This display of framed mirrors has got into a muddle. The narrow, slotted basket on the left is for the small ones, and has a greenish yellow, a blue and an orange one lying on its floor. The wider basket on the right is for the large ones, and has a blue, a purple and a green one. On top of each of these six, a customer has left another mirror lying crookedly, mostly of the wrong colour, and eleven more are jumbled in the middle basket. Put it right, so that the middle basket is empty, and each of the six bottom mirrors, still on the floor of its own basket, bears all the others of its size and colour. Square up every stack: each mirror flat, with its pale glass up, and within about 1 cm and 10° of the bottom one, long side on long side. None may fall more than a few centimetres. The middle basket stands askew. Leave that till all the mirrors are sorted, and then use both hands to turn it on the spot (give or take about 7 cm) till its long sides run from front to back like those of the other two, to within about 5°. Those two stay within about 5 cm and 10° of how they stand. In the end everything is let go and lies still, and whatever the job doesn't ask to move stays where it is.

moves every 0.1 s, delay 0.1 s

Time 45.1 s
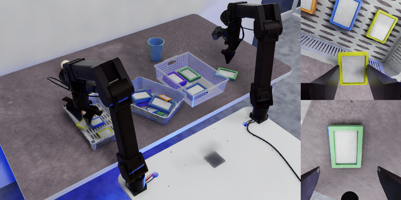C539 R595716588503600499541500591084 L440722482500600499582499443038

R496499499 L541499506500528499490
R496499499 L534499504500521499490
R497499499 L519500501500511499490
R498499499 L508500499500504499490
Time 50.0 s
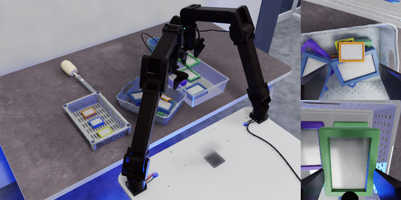C539 R547716581509599505581489558066 L518715531493600499578505438075

hold
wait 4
R501510501 L499512501497499500500
R501519502 L497524501493498500500
R501528503 L496532500492498500500
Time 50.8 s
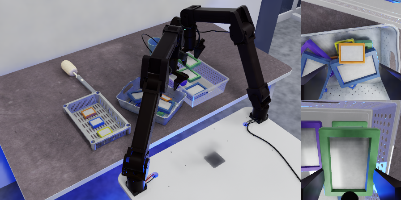C539 R548718581510599505581489557066 L518718531492600497578504438075

R500533504501500500500 L495531499492498500500
R500531504 L498523500496499499500
R500527504 L499518499
R500519504 L499509500500500498490
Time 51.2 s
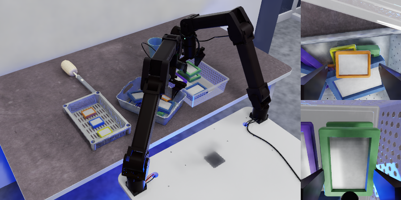C539 R549729582511599505582488557066 L517730531491599488579500439075

R500515503 L500502501501500498490
R499508502500499500514 L500497502502500498479
R499504501500499500512 L500497501501500499484
R497495498500499500507 L499489502501500500491
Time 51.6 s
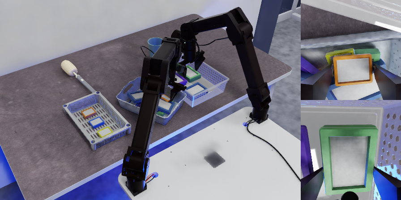C539 R549734582510599505582488557073 L517732530492599488580499439059

R496488496 L499481501501500500492
R491480486499497501500 L492473498500498500492
R487477478499495501500 L485469495500497501490
R481475467499492502500 L466474491502489502490
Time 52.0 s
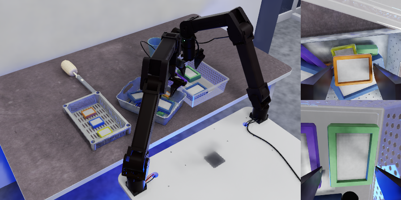C539 R547729580510599506580488559077 L516725531493599490580500440058

R477475460498489504500 L453478487505483503490
R473473452498487505505 L440486487510475503490
R471474447498485505505 L435494488513470503490
R468479443498483506505 L435497489514468502490
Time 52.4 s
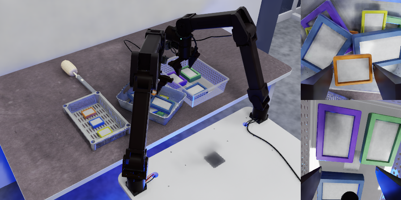C539 R538719565504600507571492570079 L498719525491599493592506461058

R467484441498482506500 L437497490515467502490
R466494441499483506500 L438496490515467502490
R466501440500484506500 L438496490515467501490
R467505443500486506500 L436496489515467500490
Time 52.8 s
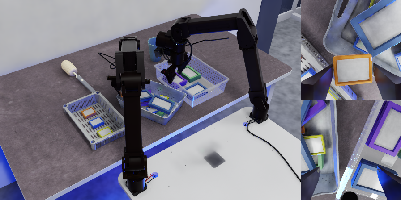C539 R526714543496600507552496585083 L474720519489599504599511503058

R468506446500487506500 L435496488516467499490
R474506459500491504500 L437496488515470498490
R479505469500494503500 L439495489514473497490
R488502485 L452495492511481498490
